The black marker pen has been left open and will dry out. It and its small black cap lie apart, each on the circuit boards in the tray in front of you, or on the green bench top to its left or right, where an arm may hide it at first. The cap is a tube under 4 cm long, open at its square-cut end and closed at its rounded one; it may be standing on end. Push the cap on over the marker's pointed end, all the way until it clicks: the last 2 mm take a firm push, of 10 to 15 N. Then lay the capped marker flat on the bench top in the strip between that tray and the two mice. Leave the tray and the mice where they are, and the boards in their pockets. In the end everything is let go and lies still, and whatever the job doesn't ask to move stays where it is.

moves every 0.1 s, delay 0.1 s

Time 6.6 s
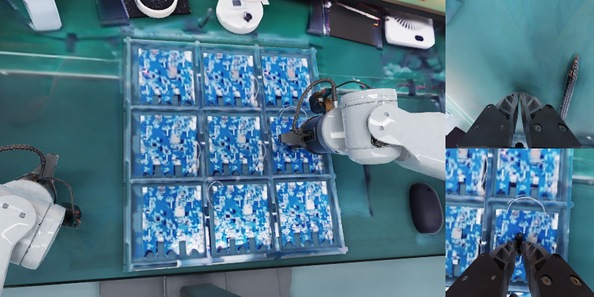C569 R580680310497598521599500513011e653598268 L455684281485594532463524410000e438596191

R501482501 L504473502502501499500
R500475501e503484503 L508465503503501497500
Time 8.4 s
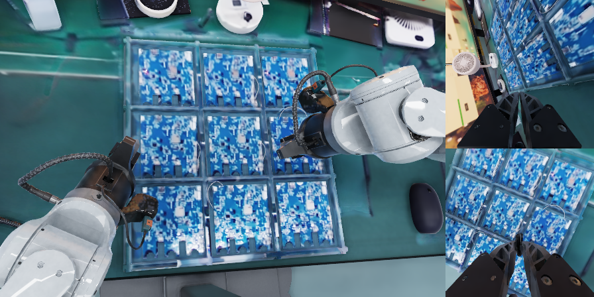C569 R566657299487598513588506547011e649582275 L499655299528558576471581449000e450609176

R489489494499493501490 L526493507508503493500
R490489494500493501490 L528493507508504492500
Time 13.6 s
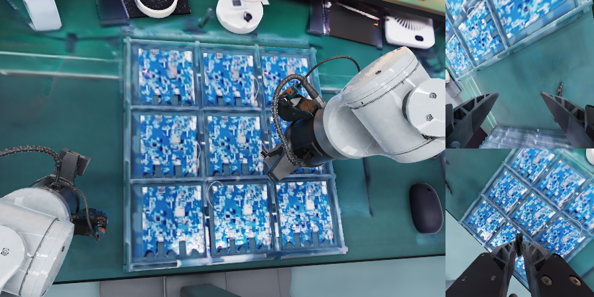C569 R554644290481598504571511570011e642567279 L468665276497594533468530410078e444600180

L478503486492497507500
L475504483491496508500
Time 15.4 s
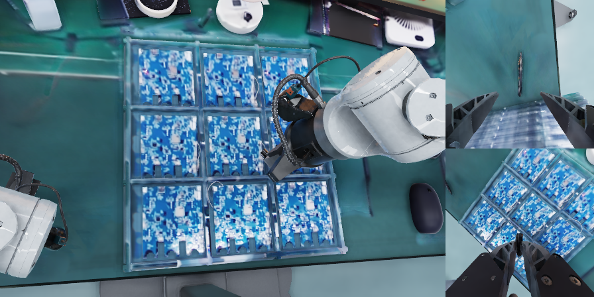C569 R554644290481598504571511570011e642567279 L450668263475597508474501404078e438590186

hold
L500504499499500500481
L499509499499500500481
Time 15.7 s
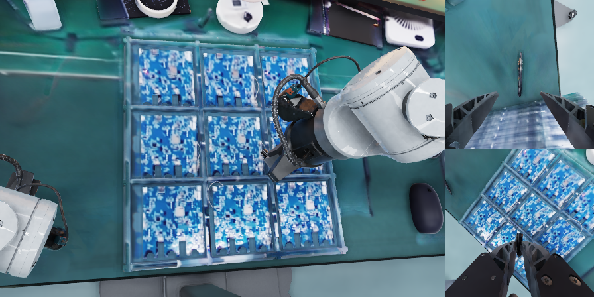C569 R554644290481598504571511570011e642567279 L450669263475597507473500404071e438590186

L497516500500500500469
L497520499500500500478
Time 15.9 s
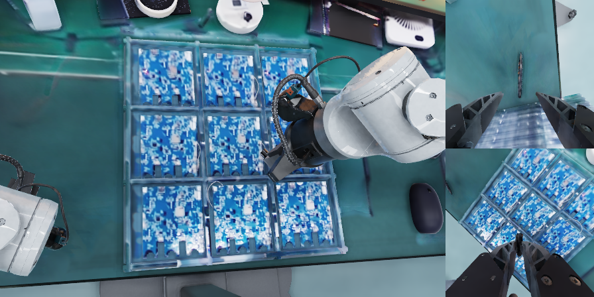C569 R554644290481598504571511570011e642567279 L449672264475597508473501404051e438589187

L497521498499500500481
L497518499499500500491
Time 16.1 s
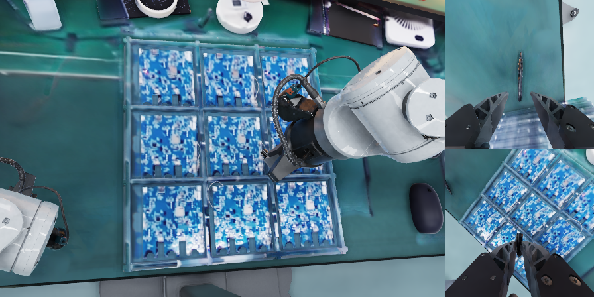C569 R554644290481598504571511570011e642567279 L449676264475597507473501404037e437589189

L498513499499500500495
L498510499
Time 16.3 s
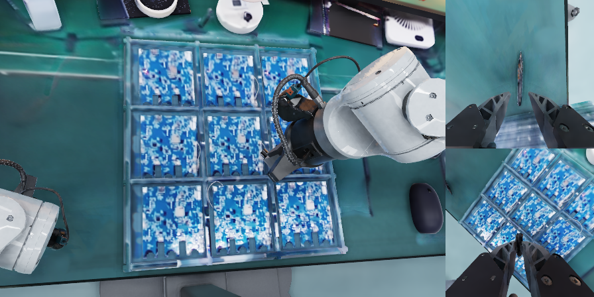C569 R554644290481598504571511570011e642567279 L448678264475597507473500404033e437589190

L499509499e500504500
L499508499e501504500
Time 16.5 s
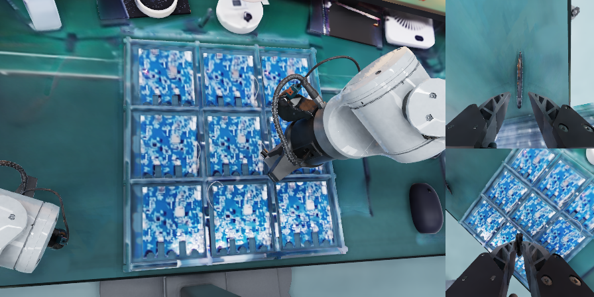C569 R554644290481598504571511570011e642567279 L448681263475597507473500404032e437589190

L500507500
L499505501
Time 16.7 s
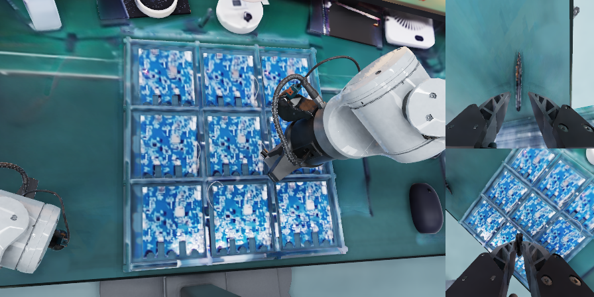C569 R554644290481598504571511570011e642567279 L448682263475597506473500404032e436589191

L499505501
L499505501
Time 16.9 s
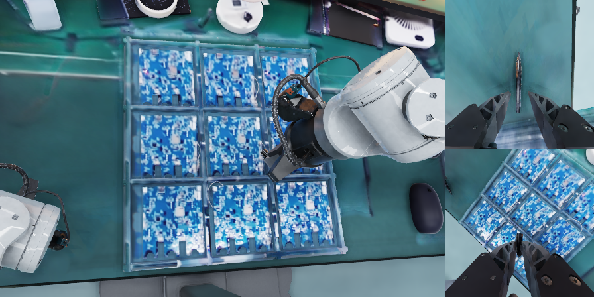C569 R554644290481598504571511570011e642567279 L448683263475597507473500404032e436589191

L499505501
L500503501
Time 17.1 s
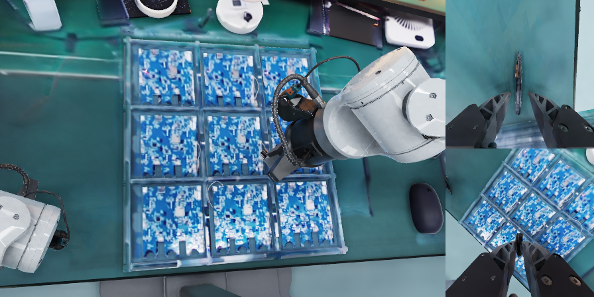C569 R554644290481598504571511570011e642567279 L448684263475597507473500404032e436589192

hold
hold
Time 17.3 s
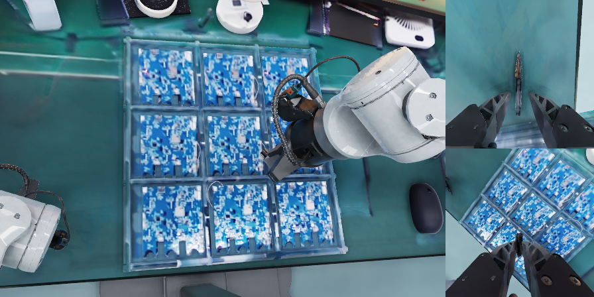C569 R554644290481598504571511570011e642567279 L448684263475597506473499404032e436589192

hold
L502488501501500500517
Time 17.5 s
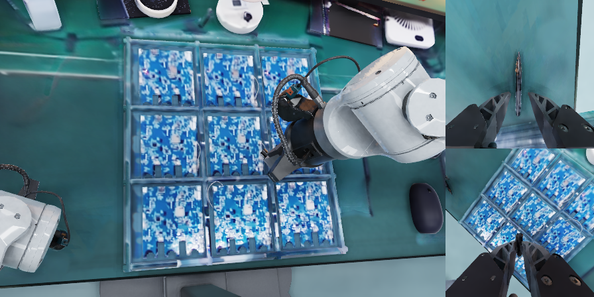C569 R554644290481598504571511570011e642567279 L448684263475597506473500404032e436589192

L503477500501500500517
L504474500
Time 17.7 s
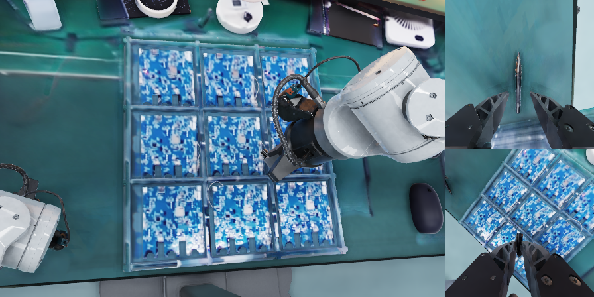C569 R554644290481598504571511570011e642567279 L448680263475597507473500404047e437590190

L503476500501500500494
L501492500500500500485
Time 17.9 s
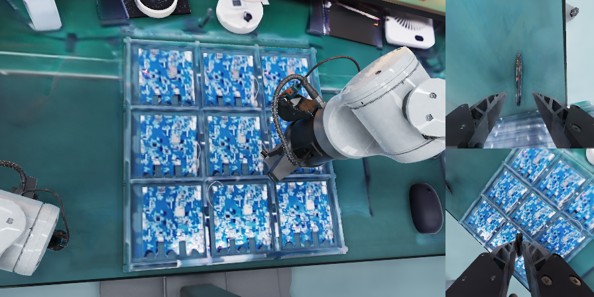C569 R554644290481598504571511570011e642567279 L449675263475597507473500404046e438590188

Re498490499 L499507502500500500487
Re498489499 L498514501500500500493
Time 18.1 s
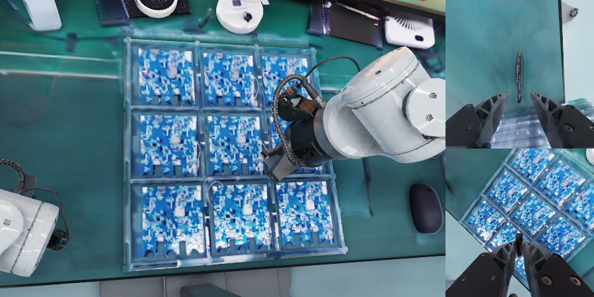C569 R553644290481598503571511570011e641566279 L449676263475597507473500404035e438590188

R501500502 L498515500
L497515499
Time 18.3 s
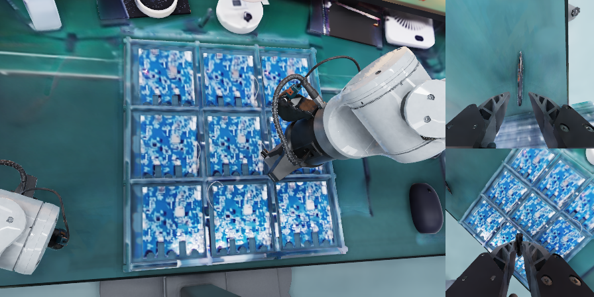C569 R554644290482598504571511570011e641565279 L448679264475597508473501404033e437590189

L497515498
L498512498
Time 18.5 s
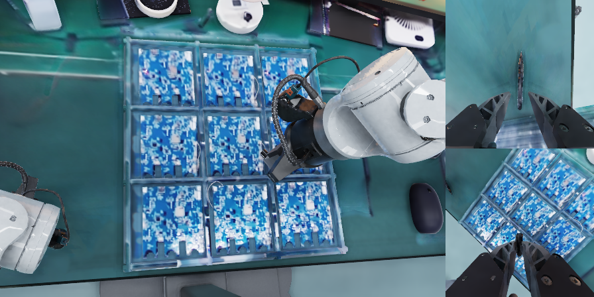C569 R554644290482598504570511570011e641565279 L448682264475597508473501404033e437589190

Re498490499 L499509499
Re498490499 L499505499499500500467
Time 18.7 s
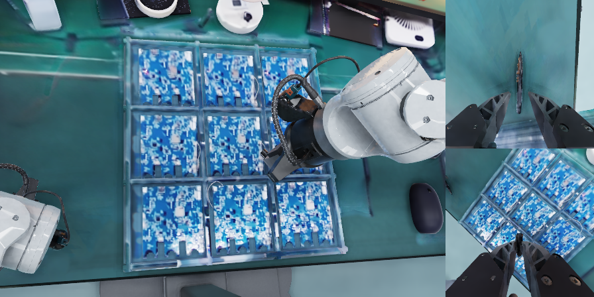C569 R553644290481598503570511570011e641564279 L448684264475597507473501404033e436589192

R501499502 L500501499499500500467
L500500500500500500482
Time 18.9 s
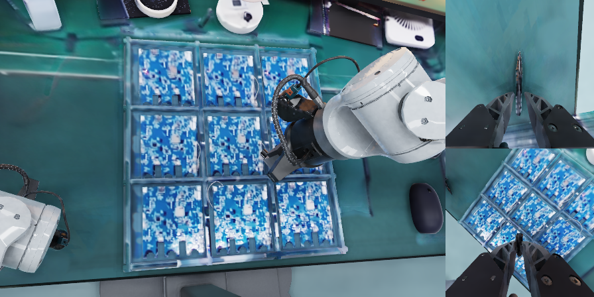C569 R554644290482598504571511570011e641563279 L448684263475597507473500404010e436589192

L500500500500500500491
L500500500500500500491
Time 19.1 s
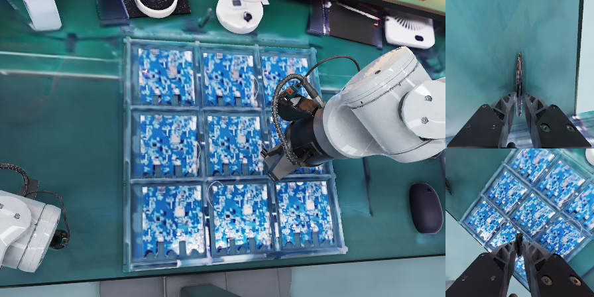C569 R553644290481598504571510570011e641563279 L448684263475597507473500404010e436589192

L500500500500500500491
R499500500 L500492500
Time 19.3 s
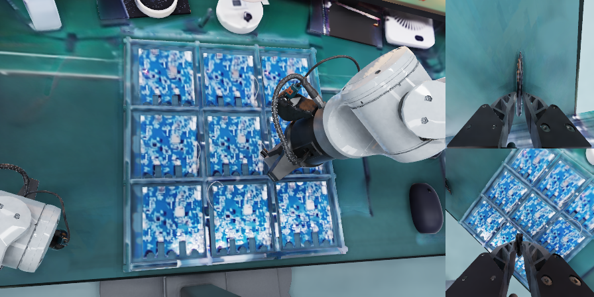C569 R553644290481598504570511570011e641562279 L448684263475597507473500404010e436589192

R497499501500499501490 L500484500
R494498503499499502490 L502474504502501499491
